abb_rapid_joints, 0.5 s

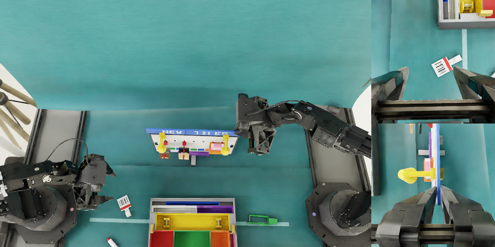R joints -38 -14 25 22 49 -49, 198 -131 239, 11 56 -82, 99 -3 11, 3. L joints 27 -43 64 -23 38 41, 58 239 143, 2 -58 -82, -100 0 -2, 61. Camera -147 -4 1031, 42 3 -91, 2 -100 -2
T_ROB_R: MoveAbsJ [-38.1,-14.1,25.4,21.8,49.1,-48.8], vmax, fine, tool0;
T_ROB_R: g_MoveTo 3.3;
T_ROB_L: MoveAbsJ [26.6,-43.4,64.3,-22.6,38.3,40.8], vmax, fine, tool0;
T_ROB_L: g_MoveTo 60.8;

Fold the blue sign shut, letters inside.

T_ROB_R: MoveAbsJ [-33.4,-16.8,17.8,17.0,57.6,-39.3], vmax, fine, tool0;
T_ROB_R: g_MoveTo 0.0;
T_ROB_L: MoveAbsJ [26.6,-42.8,64.4,-22.9,38.0,40.8], vmax, fine, tool0;
